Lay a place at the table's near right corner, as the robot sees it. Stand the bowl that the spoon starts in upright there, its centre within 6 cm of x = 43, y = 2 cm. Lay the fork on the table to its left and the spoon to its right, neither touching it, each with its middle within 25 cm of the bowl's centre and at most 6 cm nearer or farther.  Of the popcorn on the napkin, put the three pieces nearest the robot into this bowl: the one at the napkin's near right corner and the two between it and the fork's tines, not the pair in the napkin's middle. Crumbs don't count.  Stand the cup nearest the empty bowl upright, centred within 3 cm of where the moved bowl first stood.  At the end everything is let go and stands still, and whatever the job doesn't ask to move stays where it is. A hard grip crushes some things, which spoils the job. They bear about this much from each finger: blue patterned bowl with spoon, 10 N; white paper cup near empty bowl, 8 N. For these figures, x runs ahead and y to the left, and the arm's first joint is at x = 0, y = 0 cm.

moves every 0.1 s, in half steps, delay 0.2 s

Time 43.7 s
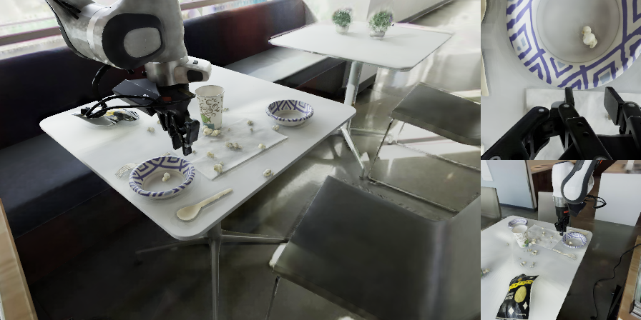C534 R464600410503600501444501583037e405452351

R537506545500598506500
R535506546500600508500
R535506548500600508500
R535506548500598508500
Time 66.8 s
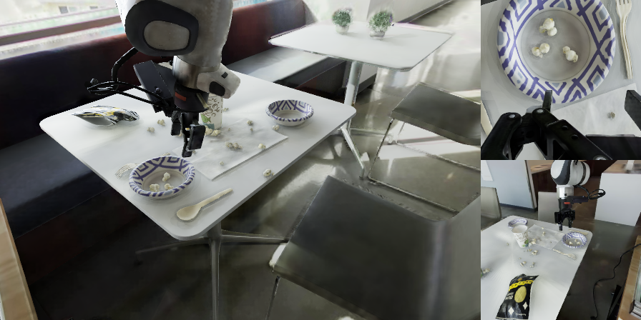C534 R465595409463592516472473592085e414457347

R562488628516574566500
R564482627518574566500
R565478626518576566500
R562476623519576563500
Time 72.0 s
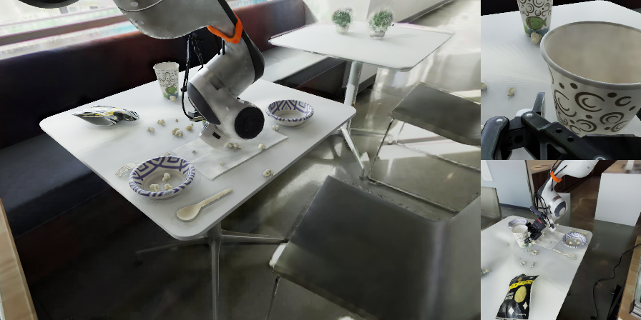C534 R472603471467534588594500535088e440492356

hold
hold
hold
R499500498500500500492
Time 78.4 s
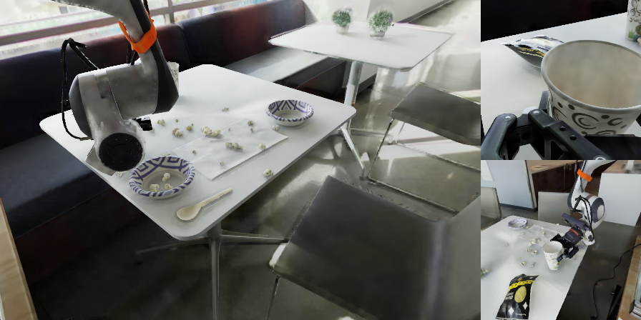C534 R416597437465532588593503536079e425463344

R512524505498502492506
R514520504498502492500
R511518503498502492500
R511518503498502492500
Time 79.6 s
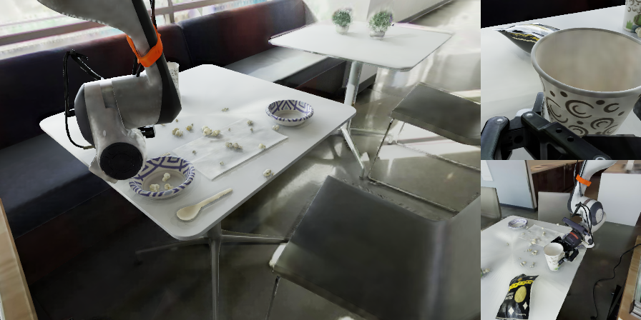C534 R418601437467534588594500535088e427466346

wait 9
R495492485
R493488469
R494486454
R499484442
R503476426
R504470415
R506446396
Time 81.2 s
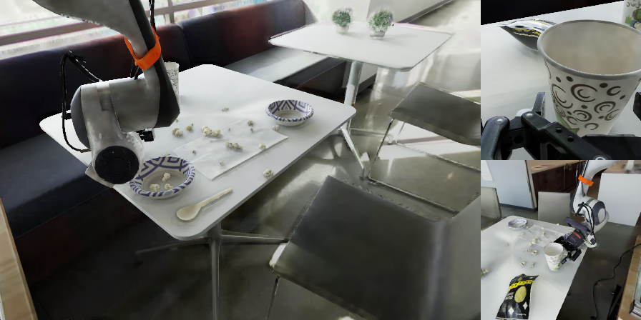C534 R418602432469535588594501533088e427464343

R508426381
R510400395
R512382415
R513398454
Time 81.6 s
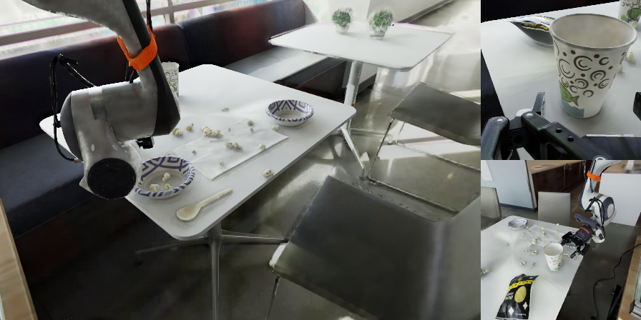C534 R422597418469534589594499533088e422459338

R512420486497494503500
R499448496497494503500
R489470497497494505500
R478484496500494506500
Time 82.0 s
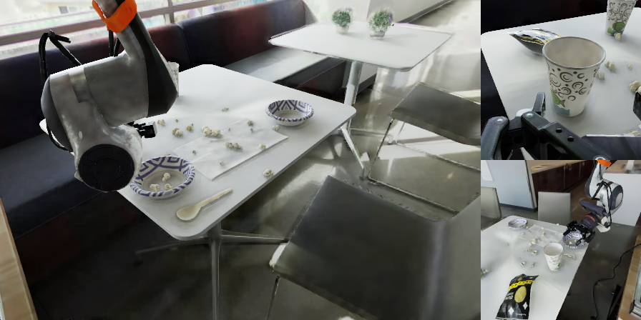C534 R428585414471535589595497532088e413451333

R475490495500494506500
R477492494500494506500
R479490494500494506500
R484490494500496506500
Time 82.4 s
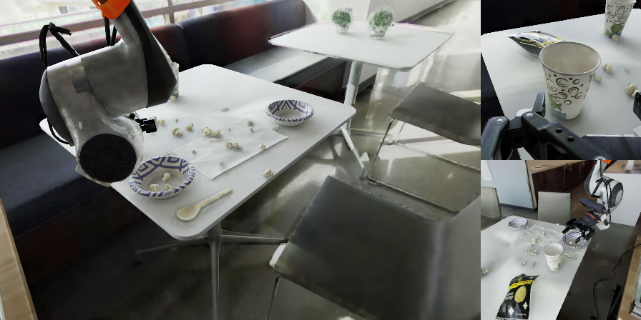C534 R427584414470535589594498533088e411450333

R491492497
R497492497
R499496498
hold
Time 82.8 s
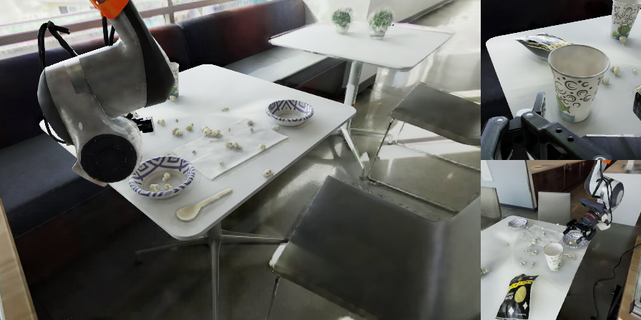C534 R425583414467534588594500535088e410450333

hold
hold
hold
hold
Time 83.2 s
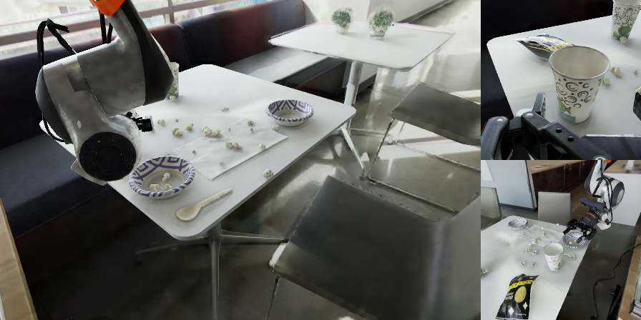C534 R425583414467535588594500535088e410449333

hold
hold
hold
hold
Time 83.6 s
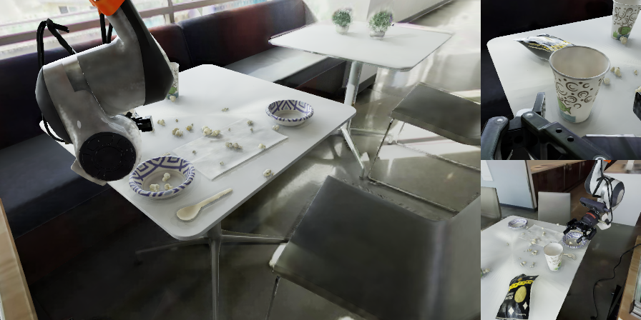C534 R425583414467535588594500535088e410449333

hold
hold
hold
hold
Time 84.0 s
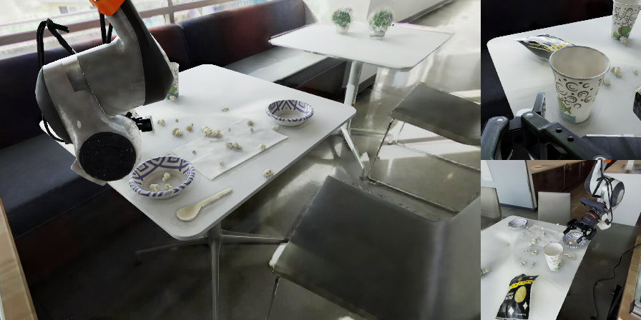C534 R425583414467535588594500535088e410449333

hold
hold
hold
hold
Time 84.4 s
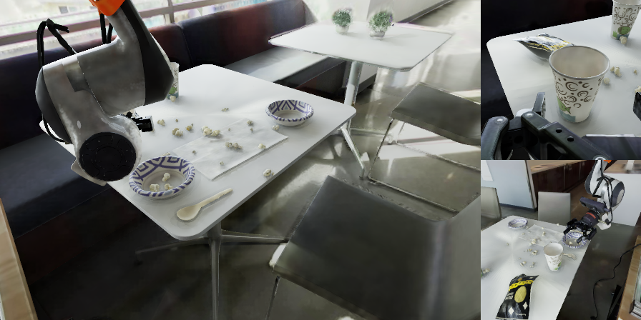C534 R425583413467535588594500535088e410449333

done
